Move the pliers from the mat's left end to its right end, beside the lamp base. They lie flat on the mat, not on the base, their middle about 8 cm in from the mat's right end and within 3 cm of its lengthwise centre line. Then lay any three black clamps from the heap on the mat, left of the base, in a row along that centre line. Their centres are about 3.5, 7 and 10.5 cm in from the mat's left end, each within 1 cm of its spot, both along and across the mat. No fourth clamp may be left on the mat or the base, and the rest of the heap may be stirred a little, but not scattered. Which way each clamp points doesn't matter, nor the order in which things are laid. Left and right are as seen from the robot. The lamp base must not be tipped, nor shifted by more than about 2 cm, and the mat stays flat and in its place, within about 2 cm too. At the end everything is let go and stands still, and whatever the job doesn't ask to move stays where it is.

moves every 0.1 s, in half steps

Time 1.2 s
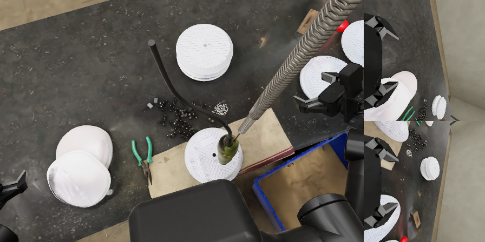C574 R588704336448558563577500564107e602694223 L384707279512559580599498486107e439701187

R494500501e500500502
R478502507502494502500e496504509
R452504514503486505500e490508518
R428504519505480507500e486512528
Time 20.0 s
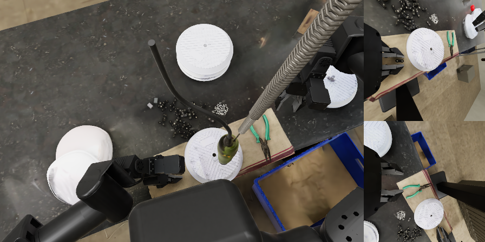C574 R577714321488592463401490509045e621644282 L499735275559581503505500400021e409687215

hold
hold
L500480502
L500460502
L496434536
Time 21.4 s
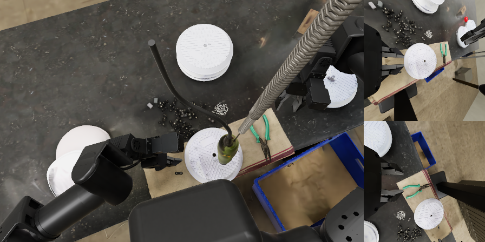C574 R577714321488592463401490509045e621644282 L498723286559580504508500400021e410686226

L539520592501478494500e543504558
L547522611501474496500e554500573
L552520620500472498500e564494582
L556516619500472500500e570488585
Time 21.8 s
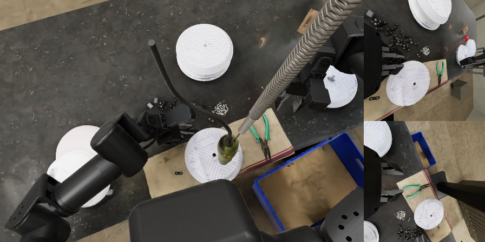C574 R577714321488592463401490509045e621644282 L508728310559579517529499404021e422685240

L554512610500472502500e570480581
L549506595499476504500e568474572
L541502576499480506500e561474560
L533502556501486506500e547476545
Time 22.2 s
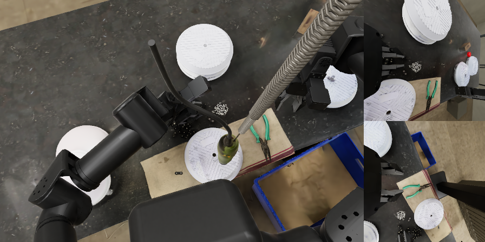C574 R577714321488592463401490509045e621644282 L517730327554580526545499410021e434682253

L522500531501492504500e529484527
L508500512e512492511
hold
hold
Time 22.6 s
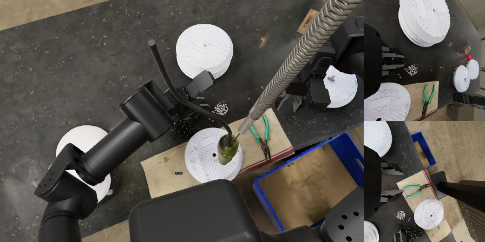C574 R577714321488592463401490509045e621644282 L519730330552581527547500412021e437680256

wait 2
L507510504
L512518509
L511516506
L506520501
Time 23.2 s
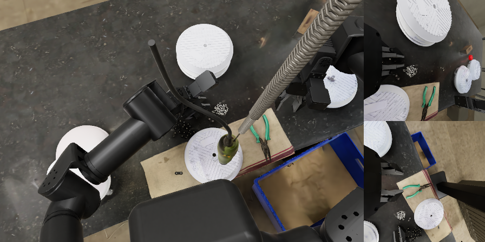C574 R577714321488592463401490509045e621644282 L520733331552581528547500412021e439680257

L502526498
L501522496e496496501
L501512496498500500479e493494505
L495502503500500500479
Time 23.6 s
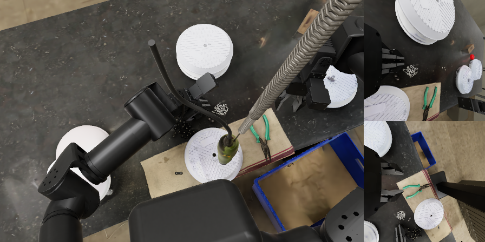C574 R577714321488592463401490509045e621644282 L521736331552581527546500411010e439680257

L495502503500500500488
L496502501500500500493
L496502499500500500493
L498502500500500500493
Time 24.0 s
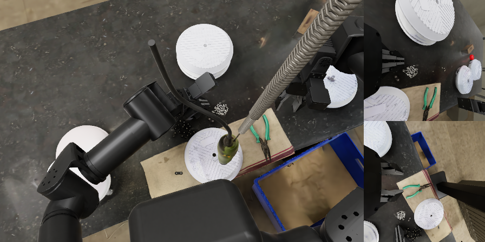C574 R577714321488592463401490509045e621644282 L520736331552581527546500411007e438679257

L500482498
L500462498
L487432475
L472414449
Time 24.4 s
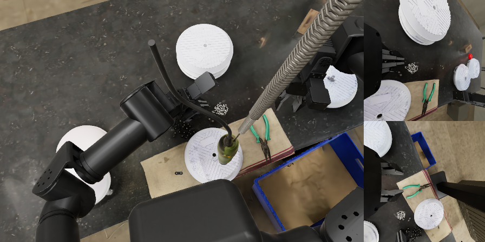C574 R577714321488592463401490509045e621644282 L518728326552582526546499411007e436679257

L479442465
L494478490e484494499
hold
L499496504
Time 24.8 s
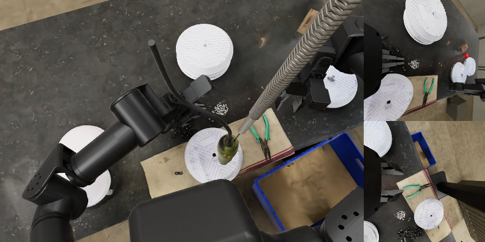C574 R577714321488592463401490509045e621644282 L517723323552581527546499411007e432678256

L502496502
L502498502
hold
hold
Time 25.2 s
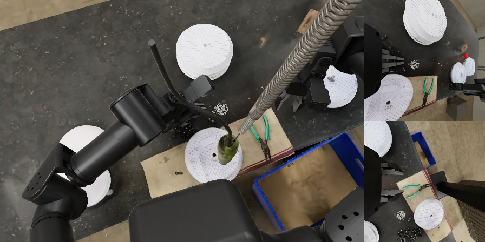C574 R577714321488592463401490509045e621644282 L517723323552581527547500411007e432678256

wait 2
L491504494e491502494
L471514473502504500493e467510472
L443530441504508501493e435518443
L423544401502512502493e409520412
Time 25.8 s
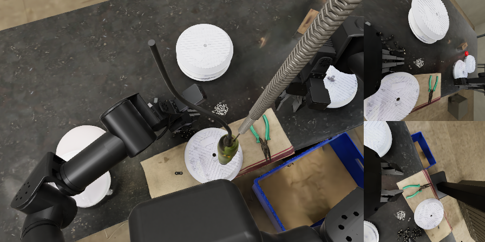C574 R577714321488592463401490509045e621644282 L510725316554580527543502410007e423680248

L414546367500516502493e395512391
L422538344498520502493e393498378
L433526330496522501493e402484378
L448512335494522501493e418472388
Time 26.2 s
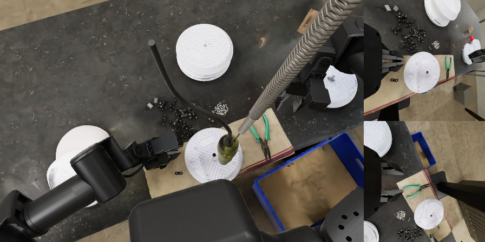C574 R577714321488592463401490509045e621644282 L496730287557580519529502404007e404679227

L463502361494520501493e440470411
L479500409496512501493e465478445
L491502457498504502493e485490476
L499502487
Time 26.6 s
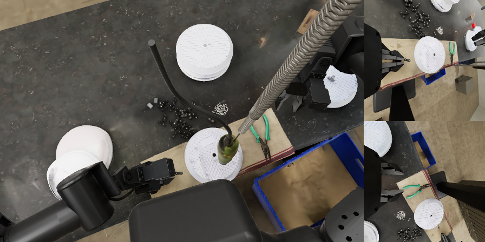C574 R577714321488592463401490509045e621644282 L492730272557581514522501403007e397675217

L499502496
hold
hold
hold
hold
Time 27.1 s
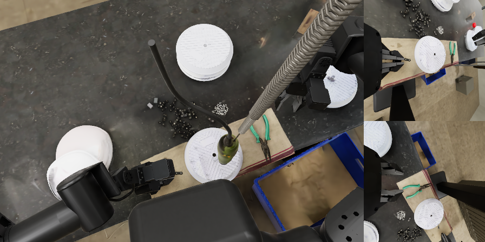C574 R577714321488592463401490509045e621644282 L492730272557581513522500403007e397675217

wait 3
L502512500
L502524500
L502532498
L502520498
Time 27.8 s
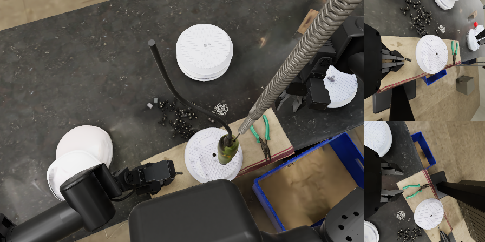C574 R577714321488592463401490509045e621644282 L492734272557581514522501403007e397676216

L502508498498500500515
L502502500498500500515
L502500500500500500512
hold
